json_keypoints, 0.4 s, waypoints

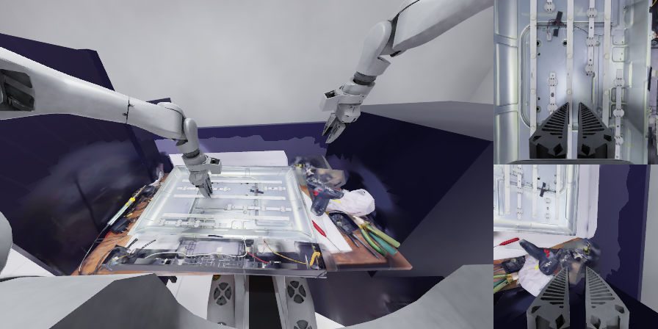R 365 -335 346, 44 0 -90, 90 -1 44, 38. L 271 223 120, 18 -4 -98, -98 6 -19, 23. Base. Camera -236 26 565, 87 2 -50, -1 -100 -5
{"right": {"points": [312.6, -334.5, 453.4, 338.9, -334.5, 332.7, 391.4, -334.9, 358.3]}, "left": {"points": [249.3, 227.2, 237.4, 250.3, 223.9, 115.5, 292.4, 221.3, 123.5]}, "base": [0.0, 0.0, 0.000]}

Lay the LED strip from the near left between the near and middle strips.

{"right": {"points": [312.8, -334.5, 453.4, 338.4, -334.5, 332.4, 391.8, -335.0, 358.3]}, "left": {"points": [151.3, 212.6, 213.6, 150.9, 212.4, 91.7, 193.6, 209.6, 99.3]}, "base": [-0.1, 0.1, 0.000]}
